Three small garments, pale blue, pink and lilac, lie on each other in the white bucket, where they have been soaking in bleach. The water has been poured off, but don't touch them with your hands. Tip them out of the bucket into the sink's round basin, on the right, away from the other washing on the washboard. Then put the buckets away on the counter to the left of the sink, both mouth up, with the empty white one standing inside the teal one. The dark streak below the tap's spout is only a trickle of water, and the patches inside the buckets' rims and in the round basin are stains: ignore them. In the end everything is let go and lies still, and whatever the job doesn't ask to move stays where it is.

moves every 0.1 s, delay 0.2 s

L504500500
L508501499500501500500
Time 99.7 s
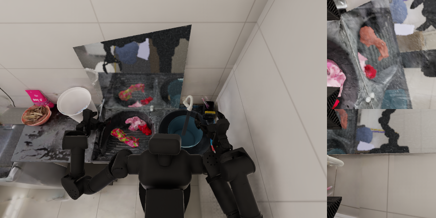C560 R557702363487526596599500513106e585709225 L392767391531556577592502461105e381760272

L519501498499504501491
L527502498499505501491
L534502498499506501488
L536502496499506501492e496495503
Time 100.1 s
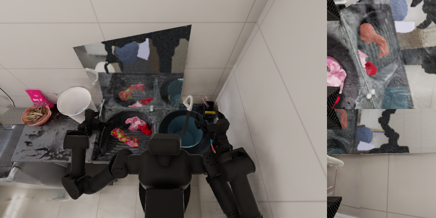C560 R557702363487526596599500513106e585709225 L397768391532557575591503459103e381761273

L536502496499506501491e495493503
L534503495498505501494
L535503495497505501492
L536501497498505502494
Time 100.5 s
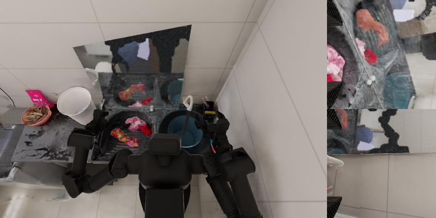C560 R557702363487526596599500513106e585709225 L411769389538559572588503452091e380760275

L536502497498504502491e490485511
L537502497498503501493e487477507
L534506496497502501491
L534508496497503501494
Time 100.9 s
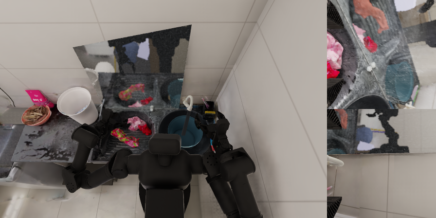C560 R557702363487526596599500513106e585709225 L426769388540562568585503447083e377757281

L535508497498504501491
L536508497498503500494
L536510497497503500491e490474515
L536512497497503500494e490470519
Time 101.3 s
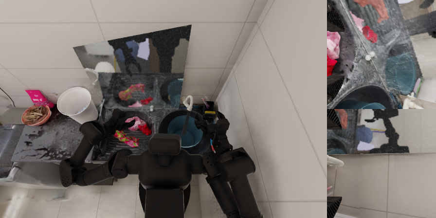C560 R557702363487526596599500513106e585709225 L440771387541564565583502445074e373749286

L535514497497503501491
L535515496497503500493
L534515497497502500491
L534516497496502500494
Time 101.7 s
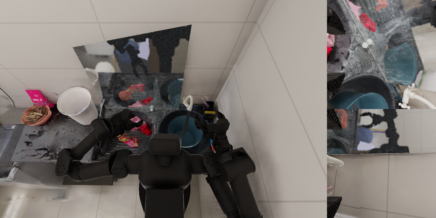C560 R557702363487526596599500513106e585709225 L454775387543565562582501442065e369737294

L534517498497502499494
L533518498497502499500
L532519497497502499500
L531519498497501499500
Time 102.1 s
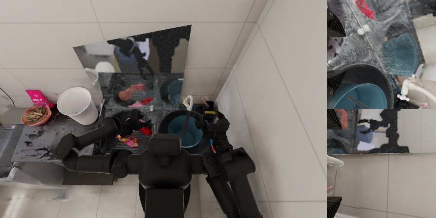C560 R557702363487526596599500513106e585709225 L468780388546566560581498441058e370721308

L530521499497501499500
L530521501497501499500
L530520503497500499500
L530520503497500498500
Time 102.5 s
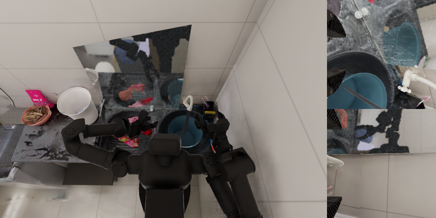C560 R557702363487526596599500513106e585709225 L481787388548567557580494440057e377710327

L530521503
L528522504498499499500
L528522505498499498500
L524521505498498498500
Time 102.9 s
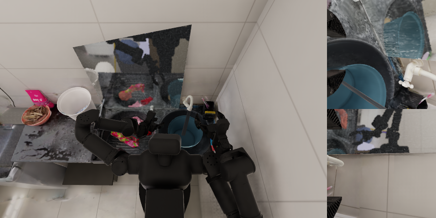C560 R557702363487526596599500513106e585709225 L493794389549567555580491440057e388709343

L516515504
L512512503498499500500
L511512505
L511511505
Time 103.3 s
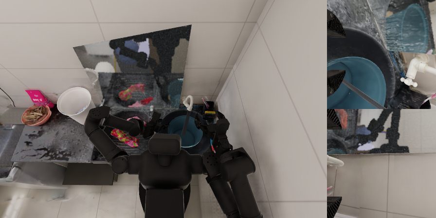C560 R557702363487526596599500513106e585709225 L502802391549568554581488442057e397714353

L508509503500499500500
L506507503
L506506503499499500500
L505505503
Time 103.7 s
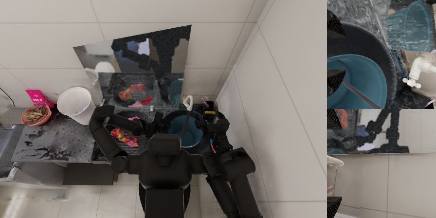C560 R557702363487526596599500513106e585709225 L505806392549568554581487443057e402717357

L504504503
L504504502
L504504503
L503503502
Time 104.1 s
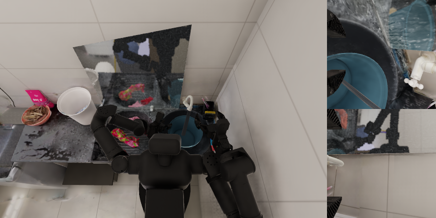C560 R557702363487526596599500513106e585709225 L507808393548569554582487444057e404718359

L502501502
hold
hold
hold
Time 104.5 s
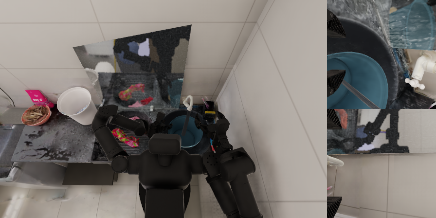C560 R557702363487526596599500513106e585709225 L508809393548569554582487444057e405719359

hold
L502503502500499500500
L504507503499498500500
L508515505499497501500
L512522508499496501500
L512526507498497501500
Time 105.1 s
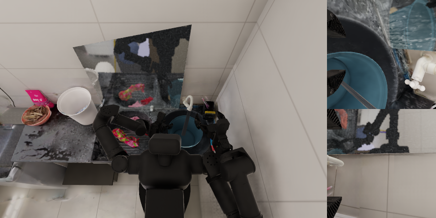C560 R557702363487526596599500513106e585709225 L509811395547569555583487446057e407721361

L508525505498497501500
L506520505499497501500
L503512502
L502510502
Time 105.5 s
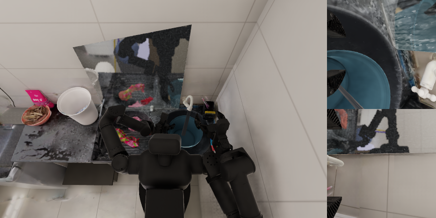C560 R557702363487526596599500513106e585709225 L514820397543571556586487450057e415728364

L502511502500499500500
L502511501
L500509500499499501500
L500508501
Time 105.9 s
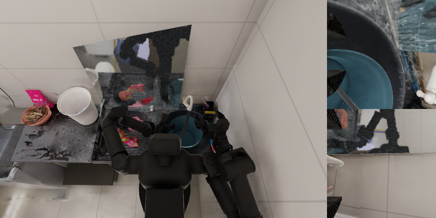C560 R557702363487526596599500513106e585709225 L515824398542571556586487451057e417731365

L500507500
L500506500
L501506500
L501507500500499500500
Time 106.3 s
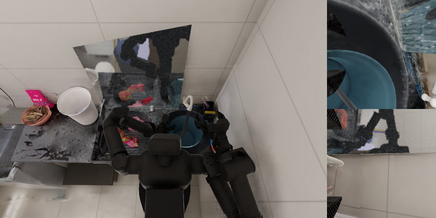C560 R557702363487526596599500513106e585709225 L515827399541572556587488452057e419733365

L500505500500499500460
L499502500500500500460
L499501500500500500460
L499501500500500500470
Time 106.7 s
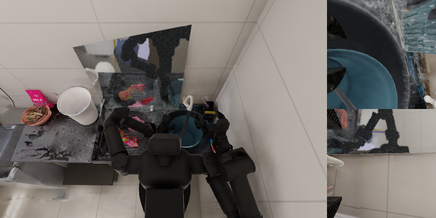C560 R557702363487526596599500513106e585709225 L515829399541572556587487453039e420735365

L499501500500500500482
L498501500500500500485
L498501500500500500485
L498501500500500501485
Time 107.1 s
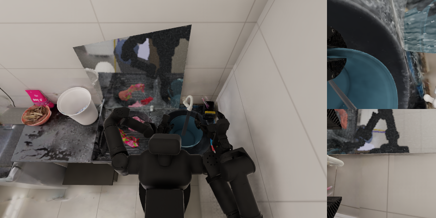C560 R557702363487526596599500513106e585709225 L516829399541572556587487453016e420735365

L498501500
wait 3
L499497500499499500490
L499493499
L499482496497499499490
L501471495495499499490
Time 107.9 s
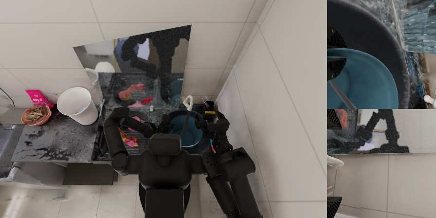C560 R557702363487526596599500513106e585709225 L515829398541572556587487453015e419734365

L503464491496501498490
L505461487497503497490
L506468490498503498490
L506476494499502498490
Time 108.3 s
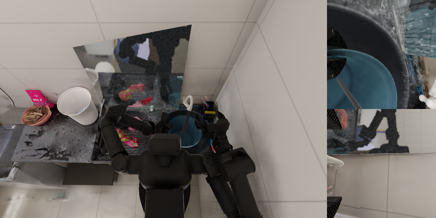C560 R557702363487526596599500513106e585709225 L512819394539578550588485455015e415727364

L506485498
L507490500
L507493501
L507493501
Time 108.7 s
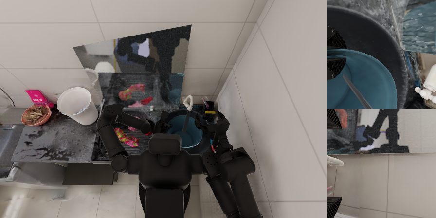C560 R557702363487526596599500513106e585709225 L512815392539578548588484455015e412723363

L507493500
L507493500
L505495500
L504496501
L502498501
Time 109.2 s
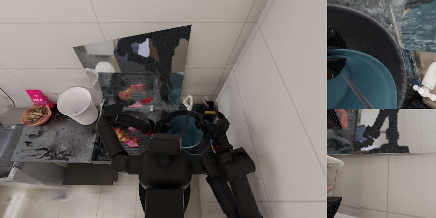C560 R557702363487526596599500513106e585709225 L513814392540578548587483454015e412723363

hold
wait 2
L500496499
L499492499
L497482498498499499490
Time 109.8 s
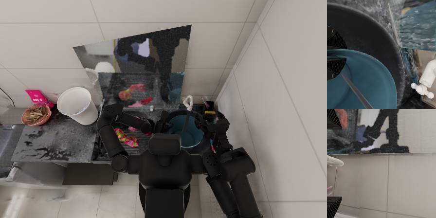C560 R557702363487526596599500513106e585709225 L514813392541577548587483454015e412722363

L494474496497499499490
L494461497496499499490
L493454497495499499490
L490448498495499498490
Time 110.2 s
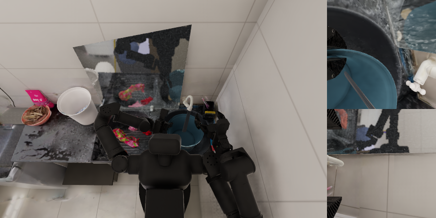C560 R557702363487526596599500513106e585709225 L512805390541579546587480456015e408717361

L484449496494500498490
L479459493495501499490
L476468492496502500490
L472478489497502500490
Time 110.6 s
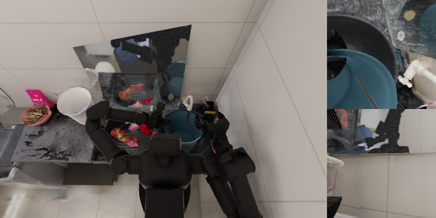C560 R557702363487526596599500513106e585709225 L505784388542582538587474458015e398706352

L471482490498502499490
L469487489
L467490490500500499490
L467491492502498497490
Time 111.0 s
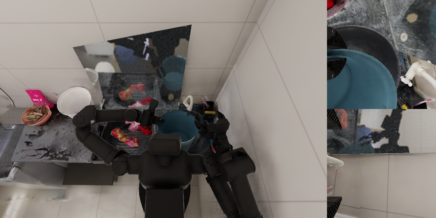C560 R557702363487526596599500513106e585709225 L495777384544583534586473456015e388704341

L467490495503497495490
L467489497504496494490
L467488499505494493490
L467490499506493493490
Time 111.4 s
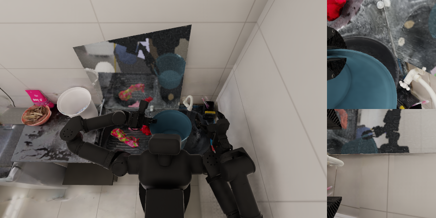C560 R557702363487526596599500513106e585709225 L481772382547579538585470457015e376710325

L467491498506493493490
L467492497506493494490
L466492497507492495490
L467491497507492495490
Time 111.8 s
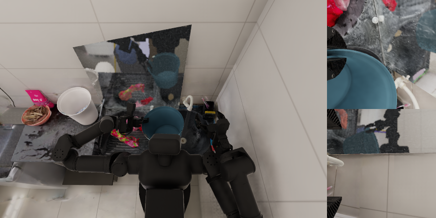C560 R557702363487526596599500513106e585709225 L467768382550571550586466462015e369724303

L468490496507492496490
L467489495507491497490
L468488494506491497490
L469487493506491497490
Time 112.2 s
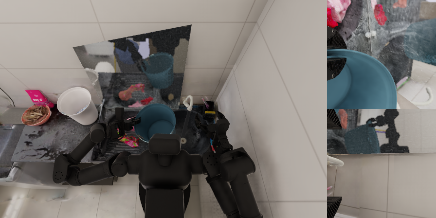C560 R557702363487526596599500513106e585709225 L453764381547562563588465469015e370738283

L468486492506491497490
L469486491506491498490
L470485491505491499490
L471484489504491499490
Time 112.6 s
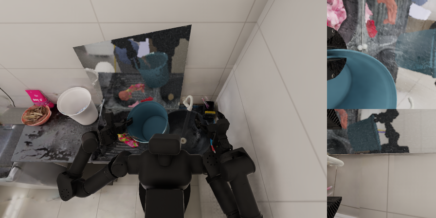C560 R557702363487526596599500513106e585709225 L438758378538553576591465479015e379750266

L470483488504490500490
L471482488504490500490
L472482487504491500490
L472481486503490501490
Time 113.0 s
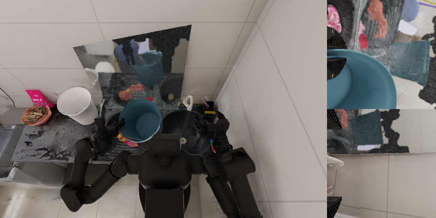C560 R557702363487526596599500513106e585709225 L426751373527548583593465489015e386755257

L471480487502489501490
L472480487502489501490
L472480487502489501490
L471476486502488501490
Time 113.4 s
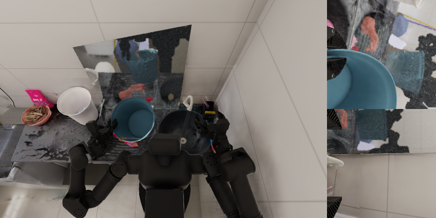C560 R557702363487526596599500513106e585709225 L416744368516546588595468500015e390756251

L469473485502486501490
L465468484502483502490
L463465483502482502490
L464464484501481502490
